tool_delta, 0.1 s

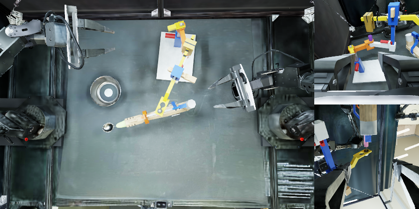R 164 679 79, -96 1 -29, 29 1 -96, 53. L -138 554 215, 95 29 5, -3 25 -97, 36. Camera 855, -2 100 8, 100 2 0

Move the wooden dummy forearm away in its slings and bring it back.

done
